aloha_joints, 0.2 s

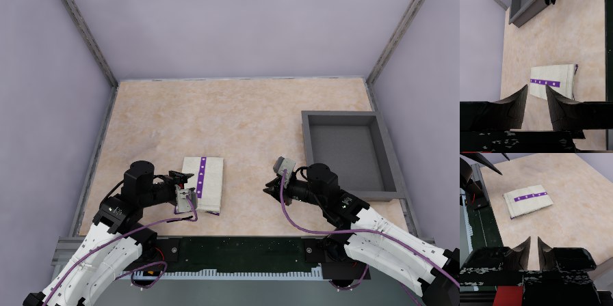R joints 43 40 20 -3 -20 -8, 164 -82 138, 41 84 -36, 90 -44 -1, 15. L joints -28 27 30 -34 31 62, 169 149 169, 41 -79 -45, -78 -5 -62, 40. Camera -173 7 947, 50 3 -87, 1 -100 -3
[-0.483, 0.479, 0.528, -0.590, 0.544, 1.083, 0.45, 0.744, 0.697, 0.356, -0.056, -0.345, -0.137, 0.17]

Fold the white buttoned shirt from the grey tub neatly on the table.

[0.006, 0.623, 0.764, -1.047, 0.899, 1.228, 0.46, 0.527, 0.600, 0.610, -0.551, -0.334, -0.178, 0.30]
